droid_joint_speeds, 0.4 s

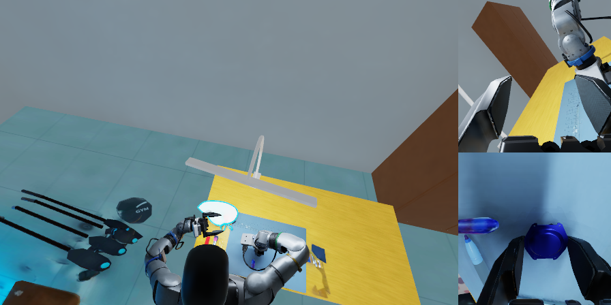R joints -72 -66 95 -21 53 55 17, 198 -194 23, -1 -1 -100, 96 -26 -1, 42. L joints -47 42 -66 31 -43 -68 -38, 258 -10 198, 0 -96 27, -79 -16 -59, 63. Camera -56 -37 1079, 62 -1 -78, 1 -100 2

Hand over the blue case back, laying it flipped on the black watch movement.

[0.04, 0.04, 0.01, 0.04, -0.01, -0.02, -0.02, 1.00, 0.00, 0.00, 0.00, 0.00, 0.00, 0.00, 0.00, 0.22]
